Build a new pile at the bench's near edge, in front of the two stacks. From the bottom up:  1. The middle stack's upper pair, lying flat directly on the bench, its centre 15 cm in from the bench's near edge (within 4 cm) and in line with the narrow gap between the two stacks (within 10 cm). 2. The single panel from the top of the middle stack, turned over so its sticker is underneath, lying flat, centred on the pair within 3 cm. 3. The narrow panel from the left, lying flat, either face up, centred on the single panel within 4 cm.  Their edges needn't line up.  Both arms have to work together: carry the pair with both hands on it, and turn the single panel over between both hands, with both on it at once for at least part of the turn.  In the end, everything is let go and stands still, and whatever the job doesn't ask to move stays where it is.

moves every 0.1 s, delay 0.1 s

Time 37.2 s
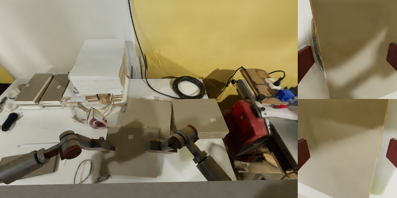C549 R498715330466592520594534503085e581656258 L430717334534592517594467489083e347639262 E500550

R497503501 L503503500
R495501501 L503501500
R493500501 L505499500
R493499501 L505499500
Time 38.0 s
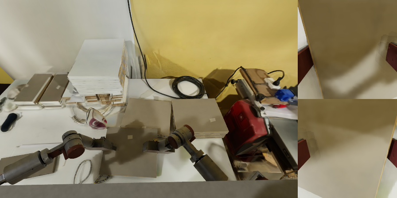C549 R495717331467592520594533503085e580655260 L431719334533593518594468490081e350641262 E500550

L501499500500500500493
L502499500500500499493
L502499500500500499493
L502499499500500499493
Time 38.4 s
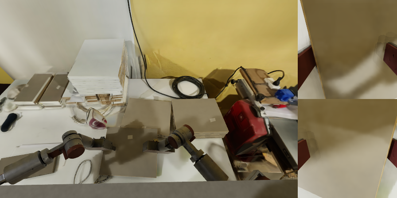C549 R495717331467592520594533503085e580655260 L431719334532593518595469490076e349641262 E500550

R498499500 L502498500500500499493
L502498500500500500493
R499498500 L503499500500500500493
L503499499500501499493
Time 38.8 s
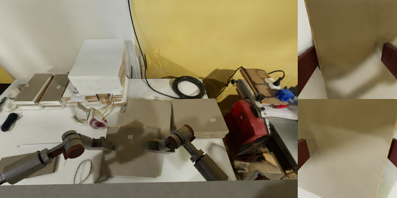C549 R495717331467592520594533503086e580655260 L430719335532593518595469490070e349641262 E500550

L503499499500501499493
L503499499500500499493
R498499500 L503498500500500499493
R498499500 L503498500500500499493
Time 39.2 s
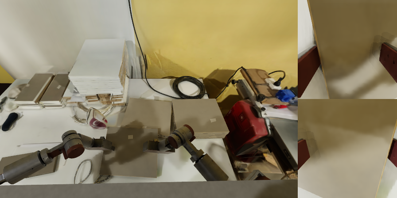C549 R495717331467592520594533503086e580655260 L430719335532593518595469489066e349641262 E500550

R498499500 L505497499500500498493e503502497
R498499500 L502499499500500499493
R498498500 L503499499500500499493
R498498500 L503498500500500499493
